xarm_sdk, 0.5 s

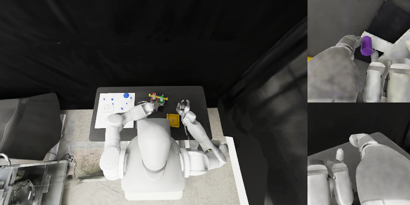R 494 -290 198, 96 -28 4, -24 -73 65, 25, tips -40 -79 197, -38 -109 196, -19 -77 100, 0 -79 94, 19 -84 81. L 474 -21 37, 5 7 -100, 82 -57 0, 30, tips -44 79 196, -41 116 197, -17 76 101, 2 78 95, 22 81 85. Camera 48 -4 1268, 37 0 -93, -1 -100 -1
right.set_servo_cartesian([494.4, -289.7, 198.3, 86.6, -49.7, 76.4])
right.set_gripper_position(224)
right.move_thumb(-40.0, -78.5, 197.1)
right.move_index(-37.7, -108.6, 195.7)
right.move_middle(-18.9, -76.7, 99.8)
right.move_ring(-0.3, -79.1, 93.8)
right.move_little(19.3, -84.2, 81.3)
left.set_servo_cartesian([473.8, -20.6, 36.5, -180.0, -5.0, 55.6])
left.set_gripper_position(271)
left.move_thumb(-43.9, 78.8, 196.4)
left.move_index(-41.3, 115.8, 197.0)
left.move_middle(-16.5, 76.2, 101.3)
left.move_ring(1.9, 78.1, 94.8)
left.move_little(21.6, 80.9, 84.9)

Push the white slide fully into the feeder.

right.set_servo_cartesian([494.4, -289.7, 198.4, 86.8, -49.8, 76.3])
right.set_gripper_position(239)
right.move_thumb(-40.0, -78.6, 197.1)
right.move_index(-37.4, -107.9, 195.4)
right.move_ring(-0.2, -79.0, 93.9)
left.set_servo_cartesian([468.3, -18.7, 53.5, -179.8, -4.9, 55.3])
left.set_gripper_position(492)
left.move_thumb(-48.8, 69.2, 199.1)
left.move_index(-46.5, 128.8, 200.0)
